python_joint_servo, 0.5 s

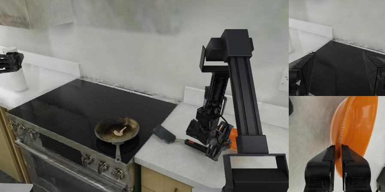R joints 3 44 36 54 -49 -100, 407 -413 57, 54 -59 -59, 41 -42 81, 7. L joints 2 -53 67 2 -14 -1, 306 315 452, 100 6 -4, 6 -100 0, 66. Camera -290 -94 639, 89 3 -46, 3 -100 0
right.servo_j([0.044, 0.773, 0.627, 0.950, -0.852, -1.744])
right.gripper.move(0.007)
left.servo_j([0.030, -0.924, 1.169, 0.038, -0.250, -0.011])
left.gripper.move(0.066)

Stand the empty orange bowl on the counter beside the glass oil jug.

right.servo_j([0.027, 0.857, 0.574, 0.918, -0.873, -1.702])
right.gripper.move(0.000)
